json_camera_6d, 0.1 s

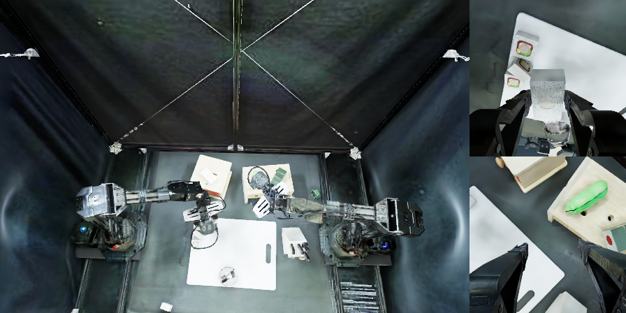R 90 156 1069, -38 2 92, 73 -60 32, 56. L -112 270 1136, 8 71 70, 95 -26 15, 36. Camera 1256, 1 -44 -90
{"right": {"position": [0.090, 0.156, 1.069], "rotation": [-0.561, -0.798, -0.217, 0.734, -0.602, 0.316], "gripper": 0.056}, "left": {"position": [-0.112, 0.270, 1.136], "rotation": [-0.289, -0.659, 0.695, 0.954, -0.256, 0.154], "gripper": 0.036}}

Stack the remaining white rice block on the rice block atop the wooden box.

{"right": {"position": [0.119, 0.179, 1.069], "rotation": [-0.576, -0.790, -0.210, 0.729, -0.613, 0.303], "gripper": 0.057}, "left": {"position": [-0.111, 0.229, 1.135], "rotation": [-0.359, -0.638, 0.682, 0.926, -0.336, 0.173], "gripper": 0.024}}
